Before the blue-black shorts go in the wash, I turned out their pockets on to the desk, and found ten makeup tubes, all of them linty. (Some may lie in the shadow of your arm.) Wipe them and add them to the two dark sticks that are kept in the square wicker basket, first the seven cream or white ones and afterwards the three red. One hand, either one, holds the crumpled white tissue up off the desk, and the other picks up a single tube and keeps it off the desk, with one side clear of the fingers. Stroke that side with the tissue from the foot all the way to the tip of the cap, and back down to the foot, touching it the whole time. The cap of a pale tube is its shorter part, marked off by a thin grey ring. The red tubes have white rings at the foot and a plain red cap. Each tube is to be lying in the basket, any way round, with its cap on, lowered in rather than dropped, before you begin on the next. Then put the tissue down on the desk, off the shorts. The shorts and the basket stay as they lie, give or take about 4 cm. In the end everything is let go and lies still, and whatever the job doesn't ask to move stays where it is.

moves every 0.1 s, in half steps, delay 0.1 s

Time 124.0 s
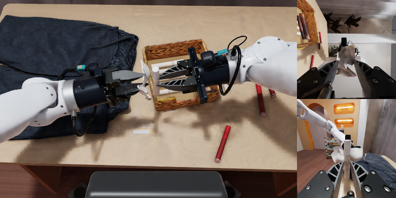C562 R504663345401511488488500599014e594606301 L500661345598489513489401499038e398627284

R498500496 L505434496501502506490
R498500496 L507446497501502513490
R499502494 L507456497500502519490
R499502494 L505478496500502519490
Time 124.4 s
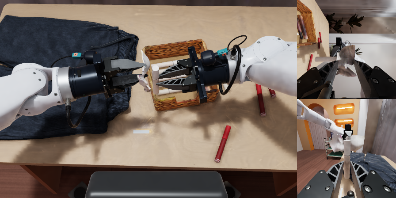C562 R504662346401510488488500599014e594606301 L500651346599499513499400501038e394620281

R499502494 L502496497501502517490
R498502496 L499526497499502509490
L497548498
L498574496
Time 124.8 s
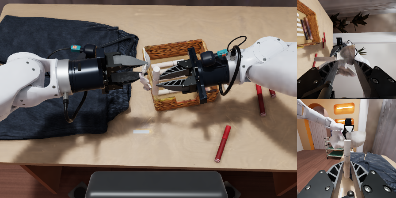C562 R504663345401511488488500599014e594606301 L500651345599507512508400500038e393617281

L502582497
L503558495
L503554495
R499496502 L502558494
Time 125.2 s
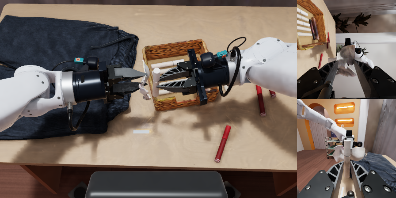C562 R504663345401511487487500599014e594606301 L500661346599507513507400501038e395621283

R499496502 L500560493
R497496501 L504544493499500497490
R499496502 L506532499500500493490
L508530495499500494490
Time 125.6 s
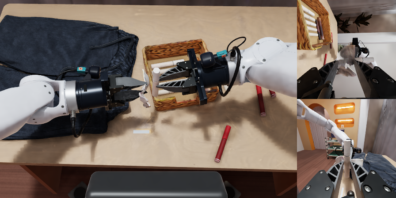C562 R504663345401511487487500599014e594606301 L499670346599507513507400500038e398625284

L508524495499500494490
L504522493
L504516493
L504514493501502491490
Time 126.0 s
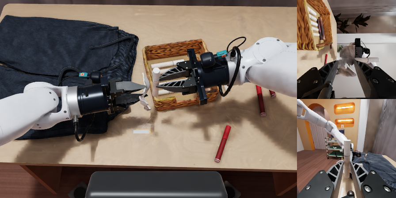C562 R504663345401511487487500599014e594606301 L500675346599503514503400500038e400629285

L505514496502502482490
L508520495501502484490
L509514497502500487490
L509508497500500486490
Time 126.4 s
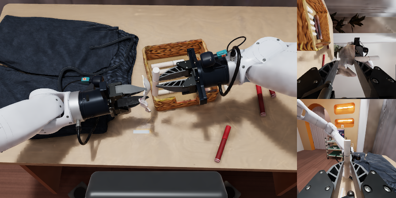C562 R504663345401511487487500599014e594606301 L500677346599493513493400499038e404633287

L507506497498502492490
L505504496
L504502498
L504502498
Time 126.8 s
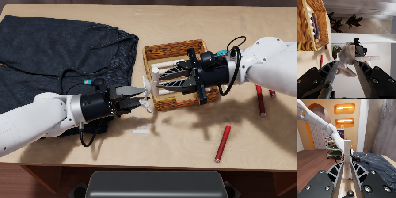C562 R504663345401510487487500599014e594606301 L500678346598487513487401499038e407636288

L500500500
hold
hold
hold
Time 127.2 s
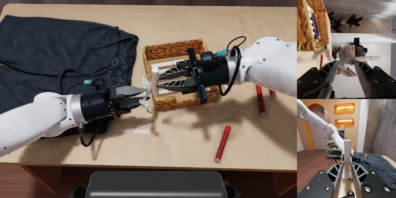C562 R504663345401510488487500599014e594606301 L500678346598487513487401499038e407636288

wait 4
R520504513502500489490 L476500496
R540506526505502477490 L452500493
R544508546509504468490 L437502497
R538510556511504464490 L438502496
R526512560511502464490 L447500497
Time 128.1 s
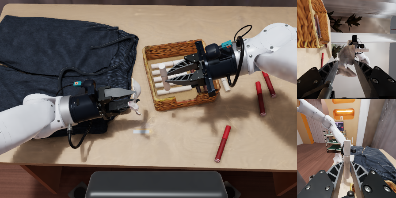C562 R510665350405528489488499599014e594600301 L492677344598486511486401499038e404635286

R518514560510502463490 L454500497
R511516560510504463490 L463500498502496501490
R508516560510502463490 L468500498
R508524558510502463490 L481502497
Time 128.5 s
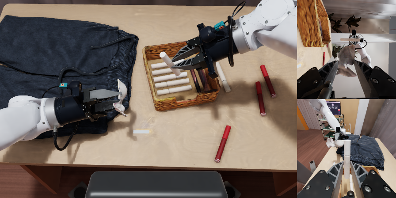C562 R514668361413549493490495599014e589594304 L485677343598487512487401498038e401633284

R504532555510502463490e457492522 L491502499
R504540545510502463490e455498521 L496502499
R500544543510502466490
R501552534507500464490 L496502499
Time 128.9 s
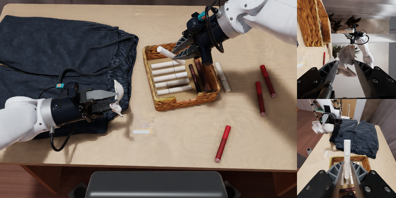C562 R516676373431573499489491599014e579592309 L483677343598487513487401498038e400632283

R501554532508502462490 L496502499
R501558524510502463490
R500558522510500463490
R500558519508500462490
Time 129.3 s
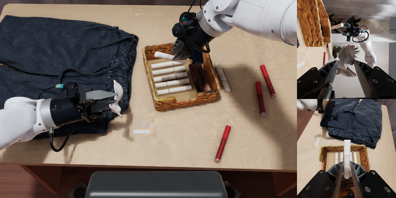C562 R517687379453588506488487599014e569592312 L483677343598487513487401498038e400632283

R497560515507502464490
R496556509509502465490
R497554508510500463490
R497546505508500462490
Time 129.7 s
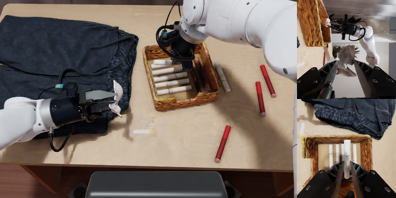C562 R517697383475596511487485598014e558594315 L482677343598487513487401498038e400632283

R497538505507500464490
R496522502504500479490
R496520502504500483490
R506522506506502480490
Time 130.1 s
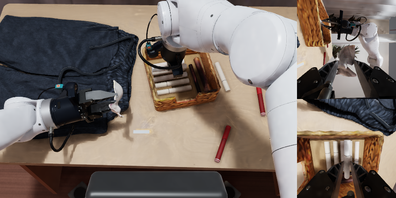C562 R517704384498599516484483597014e546597315 L482677343598487513487401498038e400632283

R499520502504500483490
R497516501503500492490
R499514504
R502514504
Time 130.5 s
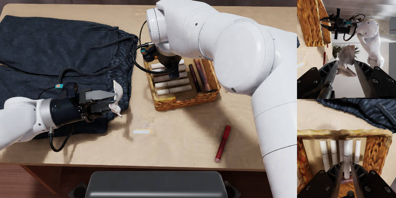C562 R517707384506598519483483597014e542600315 L482677343598487513487401498038e400632283

R503516502
R503516502
R503512502
R502506501
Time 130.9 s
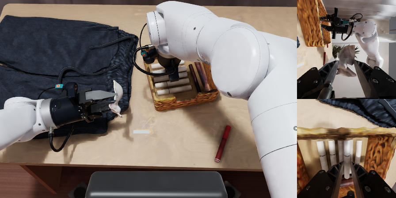C562 R517710385507598519483482597014e541603315 L482677343598487513487401498038e400632283

hold
hold
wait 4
R500500500500500500514
R500500500500500500508
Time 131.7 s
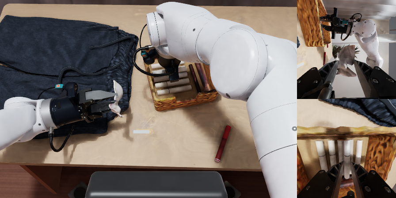C562 R517711385507598519483482597015e541604315 L482677343598487513487401498038e400632283

hold
hold
hold
hold
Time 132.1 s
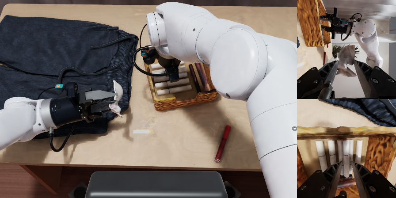C562 R517711385507598519483482597021e541603315 L482677343598487513487401498038e400632283

hold
R499482497
R497464493
R498450496500488500506
R499448497500476500506
R508450495502468501500
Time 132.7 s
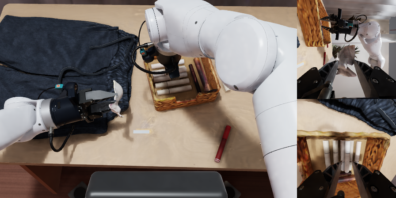C562 R516706383506598519479483596024e542598315 L482677343598487513487401498038e400632283

R515452495503464499500
R528458497503466499500
R534464499502466501500
R546474499500464500500
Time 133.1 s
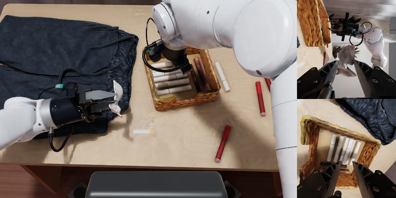C562 R519696382500598521452482586027e547587314 L482677343598487513487401498038e400632283

R548482500502464501500
R549490501502466501500
R552494501500466500500
R551498502503466499500
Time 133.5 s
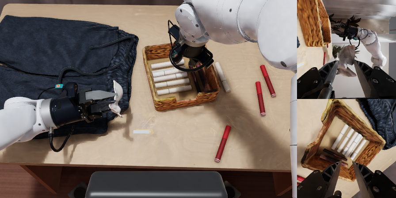C562 R528694382494598521430481569027e553582313 L482677343598487513487401498038e400632283

R549500501502466501500
R549500498500466500500e537502498
R551500502500466500500
R546502503501466503500
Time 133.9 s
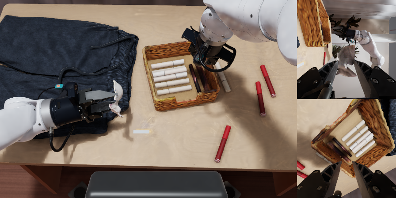C562 R538694382490598519413482546027e559581312 L482677343598487513487401498038e400632283

R548506503502466501500
R549510501502466501500
R549510501500466500500
R548514500500466500500
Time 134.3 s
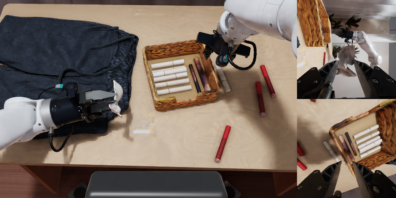C562 R545694383484597517405481523027e564583312 L482677343598487513487401498038e400632283

R545518501502466501500
R542524499499470502500
R534524499499474502500
R524520499500480500500
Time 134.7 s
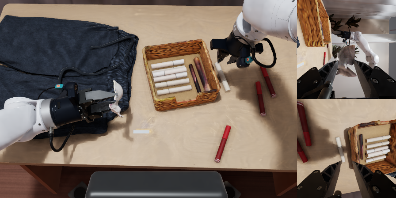C562 R555698383480597512402481494027e568589312 L482677343598487513487401498038e400632283

R516518498500484500500
R510516499500484500500
R509516501500486500500
R506514502502490501500
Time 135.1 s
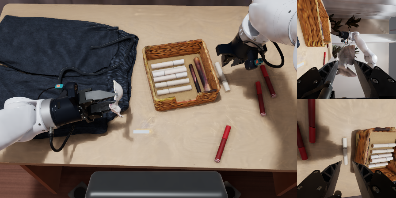C562 R558701382479597510403481483027e568593313 L482677343598487513487401498038e400632283

R503514499
R501514498
R503516499
R502510501
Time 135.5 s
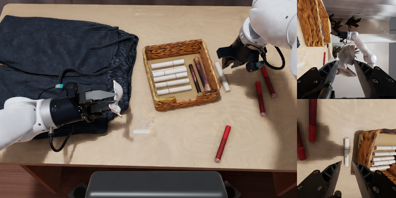C562 R559704383479597509404481478027e568596313 L482677343598487513487401498038e400632283

hold
hold
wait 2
R497514493
R496528488
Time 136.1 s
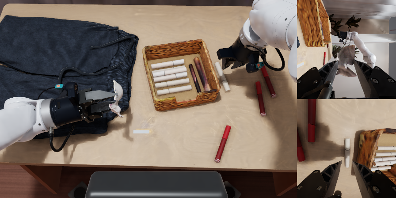C562 R559705383478597510404481478027e568597313 L482677343598487513487401498038e400632283

R490538489
R489542495
R490534501
R492526502
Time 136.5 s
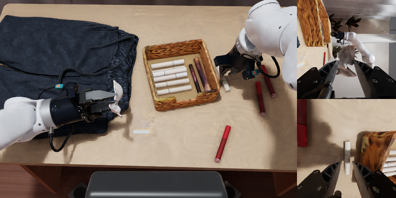C562 R558712381479597510404481478027e567601314 L482677343598487513487401498038e400632283

R493514503500500500473
R496506499499500502473
R498500499499500502487
R500500500500502500487
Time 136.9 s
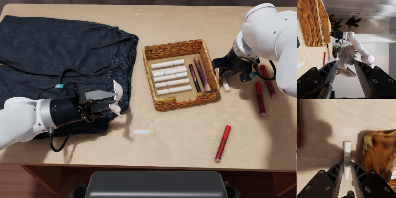C562 R557715382478597509404481478014e566605314 L482677343598487513487401498038e400632283

R500500500500502500487
R501472498497506505490
R498446499495512511490
R497428505494520517490
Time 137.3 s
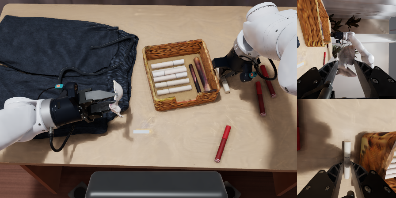C562 R557714381477597508404479480014e567604314 L482677343598487513487401498038e400632283

R493424500490526522490
R487428494489528524490
R483430489487526523490
R475436484486526522490
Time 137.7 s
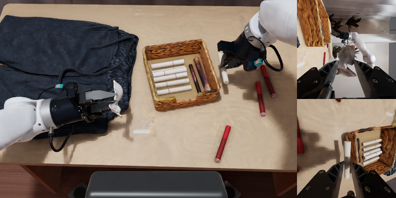C562 R554698379462593505407462501014e572594312 L482677343598487513487401498038e400632283

R469438482486526522490
R461444475485524523490
R461448472483524522490
R460456467481522521490
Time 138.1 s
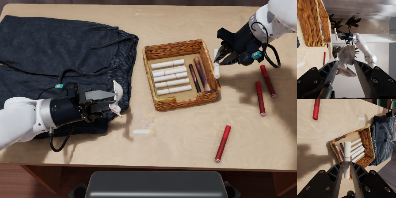C562 R546687375448585503417449523014e576587309 L482677343598487513487401498038e400632283

R457458467480522520490
R454464465477522521490
R450468463478518519490
R449470462477518521490
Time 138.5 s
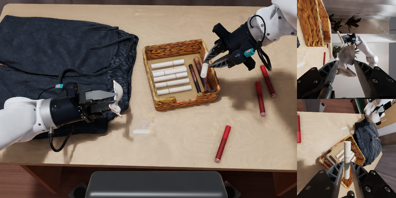C562 R538680369437577501430442542014e577581308 L482677343598487513487401498038e400632283

R448470463476520522490
R449472462476518522490 L515500503
R450474460475516520490 L530500505
R452474464474516519490 L541498503
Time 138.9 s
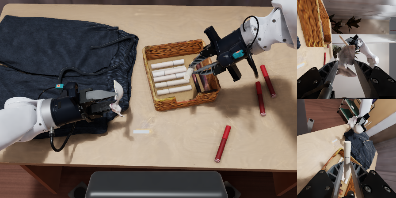C562 R525673360424565498449442564014e579578306 L484678343598487514488401498038e400632283

R456478464472514517490e528510490 L541496503
R460482469472512520490e538522489 L538496504
R463480476470516524490 L536496504
R470486476470514521490 L532496502
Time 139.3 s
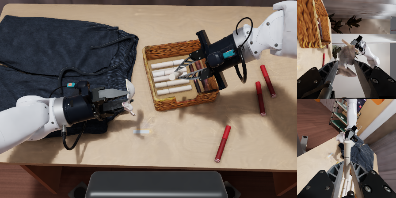C562 R517669354416554494462449577014e582579304 L490678344598487514488401498038e402634284

R470488476471510519490e533536493 L529496503
R474490478469510518490e543548490 L525496502
R478486483467512521490 L525496502
R489494491481506514490 L516498501
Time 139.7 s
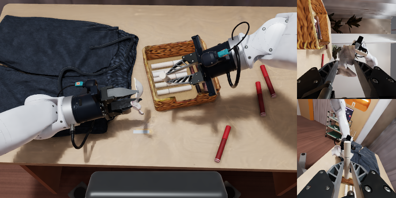C562 R510666349408539491477466591014e588586303 L496678345598487513488401498038e404635286

R491498492482504510490 L514496500
R487492491475506512490e527544489 L515498503
R490496493481504511490e529544488 L514498500
R497494498481506514490 L512498500
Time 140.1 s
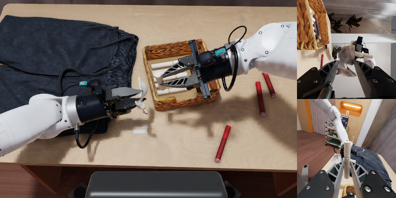C562 R507664347405529489482479596014e591593303 L498677345598487513487401498038e405635286

R493494496477506514490 L512498500
R493496493481504511490 L513496502
R493496493481502511490 L513496502
R491494492476502511490e508536495 L513498502
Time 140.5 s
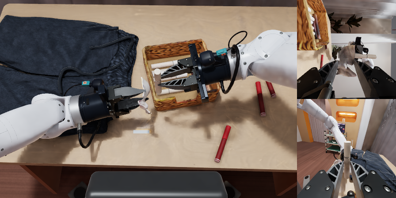C562 R505663346403520488486490599014e592598302 L499678345598487513487401498038e406636287

R493498496484502506490e509530494 L512498500
R500498500495502504490 L506498502
L504496501
L504496501
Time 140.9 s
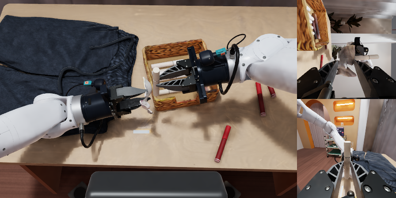C562 R504663345402514488488500599014e593603301 L501678345598487513487401498038e406636287

L504496501
L504496501
L504498501
L503498499
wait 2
L501490498
L500482500
L497460501
L496442499
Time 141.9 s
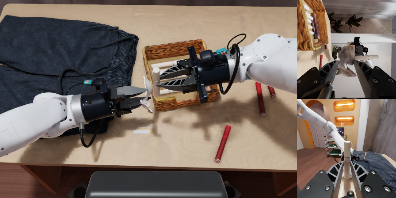C562 R504662345402514488488500599014e594603301 L501677345598488513488401498038e405635287

L496428499
L498422499
L500420500
L500422500
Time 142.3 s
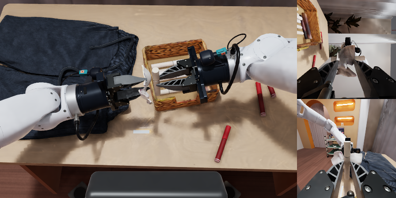C562 R504662345402514488488500599014e594603301 L500663345598488514488401499038e399628284

L503428499501502503490
L501434498502502508490
R498504496 L503444499500502514490
R498504496 L503456499500502519490
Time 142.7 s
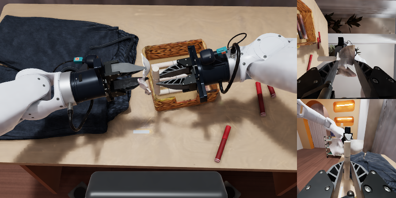C562 R504662346402514488488500599014e594603301 L500654345599494514494400500038e395622282

R499504497 L501478498501502520490
R498504496 L500498500501500517490
R499504497 L496528499501500510490
L493550500
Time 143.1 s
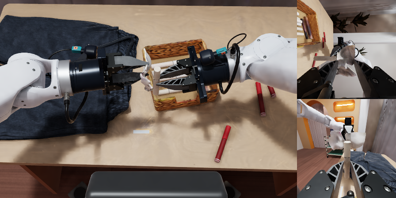C562 R504662345402514488488500599014e594603301 L501650345599508513508400501038e392617280

L494574501
L498584499
L499562497
R499496502 L499558494
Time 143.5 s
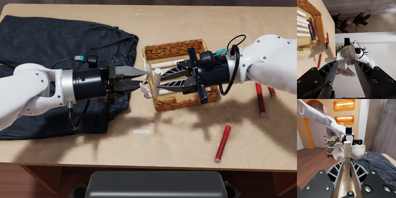C562 R504663345402515488488500599014e594603301 L500661346599507513508400500038e395621282

R497494501 L496560495
R497494501 L496564495
R499494502 L499548494497500498490
R498496503 L501534498500500493490
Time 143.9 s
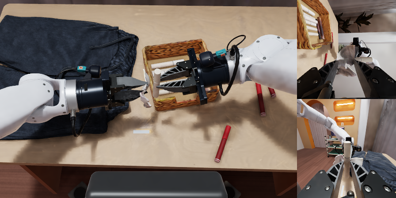C562 R504663345402515487487501599014e594603301 L500670345599508513508400500038e397625284

R499496502 L501534498499500494490
L501528498498500496490
L502524497501500496490
L501518496
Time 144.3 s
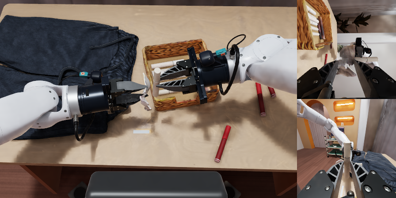C562 R504663345402514488488500599014e594603301 L500674346599504513504400500038e400628285

L501518496500500493490
L502516497500500486490
L504520498500500486490
L504516498502500487490
